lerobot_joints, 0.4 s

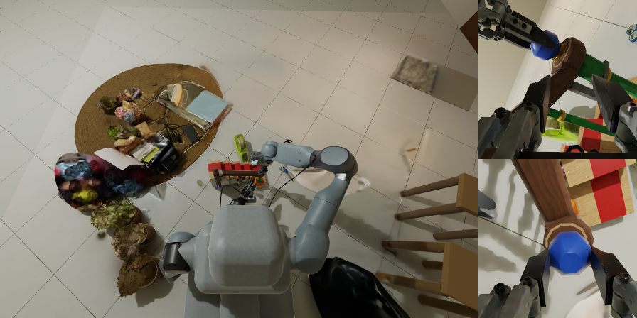R joints 41 63 -106 90 60 -39 -33, 472 -146 273, 1 1 -100, 100 -8 0, 36. L joints 75 -71 14 -96 54 7 -10, 397 -98 252, 80 -57 -18, -41 -32 -85, 38. Camera 27 25 1453, 41 -1 -91, 0 -100 2
{"right_j1.pos": 41.0, "right_j2.pos": 62.6, "right_j3.pos": -106.1, "right_j4.pos": 90.1, "right_j5.pos": 60.3, "right_j6.pos": -39.4, "right_j7.pos": -33.0, "right_grip.pos": 35, "left_j1.pos": 75.1, "left_j2.pos": -71.1, "left_j3.pos": 14.2, "left_j4.pos": -96.4, "left_j5.pos": 53.7, "left_j6.pos": 6.6, "left_j7.pos": -10.1, "left_grip.pos": 38}

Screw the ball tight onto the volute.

{"right_j1.pos": 40.8, "right_j2.pos": 63.1, "right_j3.pos": -106.5, "right_j4.pos": 90.1, "right_j5.pos": 60.3, "right_j6.pos": -39.5, "right_j7.pos": -32.8, "right_grip.pos": 49, "left_j1.pos": 75.1, "left_j2.pos": -71.1, "left_j3.pos": 14.2, "left_j4.pos": -96.4, "left_j5.pos": 53.7, "left_j6.pos": 6.6, "left_j7.pos": -10.1, "left_grip.pos": 38}
